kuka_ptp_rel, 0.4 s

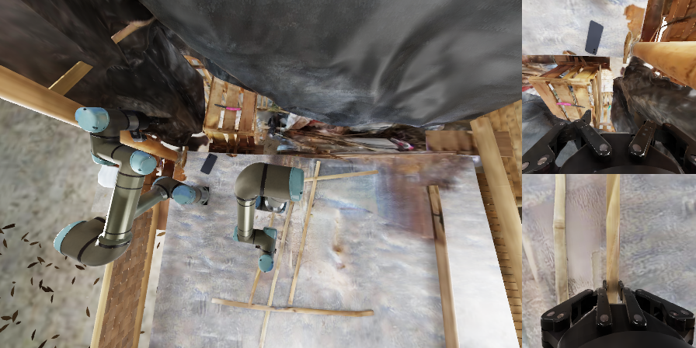R joints -96 -102 148 -139 -90 -173, -303 -314 42, -4 1 -100, 20 98 0, 25. L joints 72 -127 111 -103 -82 -16, 374 271 420, 48 0 -88, -1 100 0, 88. Camera 21 -292 1103, 15 4 -99, 6 -100 -3

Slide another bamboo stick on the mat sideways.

R: PTP_REL {A1 -1.11, A2 7.58, A3 -6.12, A4 -1.69, A5 0.06, A6 -1.90}
R: GRIP(0.4)
